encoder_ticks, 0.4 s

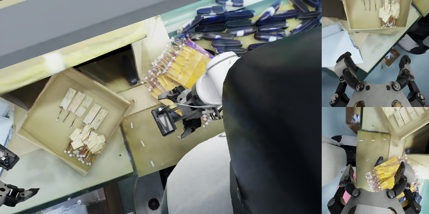R joints -32 -56 13 -122 -32 -13 67, 233 57 165, -6 55 -83, 99 11 0, 119. L joints 84 37 -31 -110 35 -29 20, 221 492 194, 27 -32 -91, -78 -63 -1, 120. Camera 121 130 1076, 16 -6 -99, -34 -94 0
1689,1407,2193,657,1688,1905,2812,119,3001,2470,1700,796,2448,1715,2273,120

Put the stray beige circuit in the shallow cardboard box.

done
